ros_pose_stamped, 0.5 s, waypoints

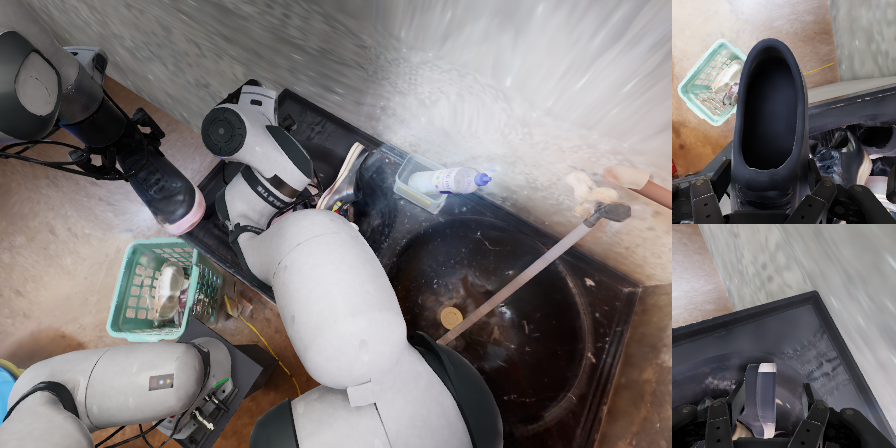R 551 383 918, 50 28 -82, 82 -46 34, 61. L 300 501 1031, 0 -1 -100, 97 -24 0, 77. Camera 229 6 1572, 30 18 -94, 54 -84 1
right_pose: {position: {x: 0.5507, y: 0.3827, z: 0.9185}, orientation: {x: 0.800, y: 0.520, z: 0.299, w: 0.019}}
right_gripper: {position: 0.0611}
left_pose: {position: {x: 0.3005, y: 0.5014, z: 1.0307}, orientation: {x: 0.789, y: 0.614, z: -0.002, w: 0.004}}
left_gripper: {position: 0.0771}

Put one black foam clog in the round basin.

right_pose: {position: {x: 0.5168, y: 0.3478, z: 0.8997}, orientation: {x: 0.803, y: 0.519, z: 0.294, w: -0.008}}
right_gripper: {position: 0.0764}
left_pose: {position: {x: 0.3007, y: 0.5012, z: 1.0308}, orientation: {x: 0.789, y: 0.615, z: -0.001, w: 0.004}}
left_gripper: {position: 0.0370}
